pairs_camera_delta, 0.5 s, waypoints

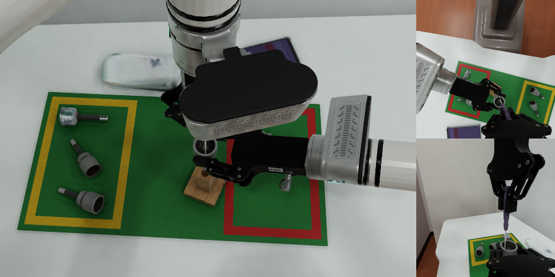R 0 14 633, -93 -7 37, 23 -88 41, 33. L -4 -20 547, 0 42 91, -97 22 -10, 10. Camera 763, 0 -42 -91

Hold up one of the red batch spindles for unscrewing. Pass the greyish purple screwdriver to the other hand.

R: position x=+0 y=+0 z=+0 rotation rx=+0.0 ry=+0.0 rz=-0.1 grip=-32 | L: position x=-1 y=+0 z=+0 rotation rx=+0.0 ry=-25.3 rz=-54.1 grip=-10
